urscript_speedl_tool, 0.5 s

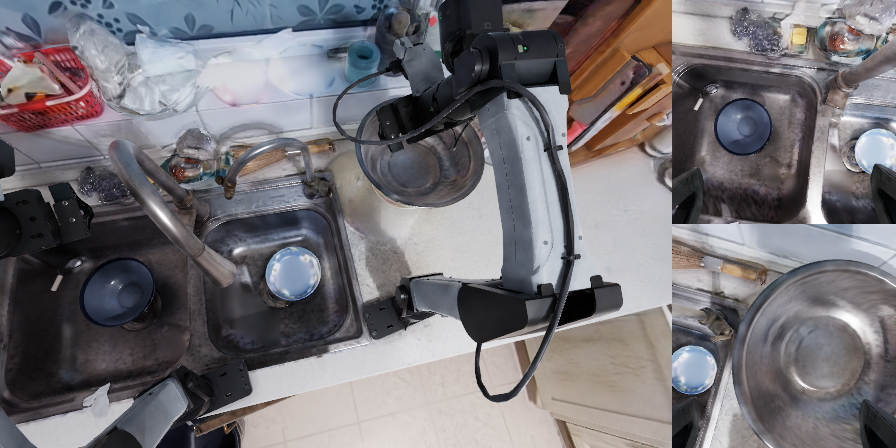R 153 440 356, -16 90 41, 89 -4 45, 95. L -357 424 156, -17 88 44, 94 0 35, 98. Camera 907, 7 93 36, 100 -7 0

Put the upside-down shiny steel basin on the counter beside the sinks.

speedl(in_tool([-0.126, -0.018, 0.012, -0.23, -0.18, -1.11]), a=5) # right
rq_move(78) # right
speedl(in_tool([0.000, 0.000, 0.000, 0.00, 0.00, 0.00]), a=5) # left
rq_move(0) # left
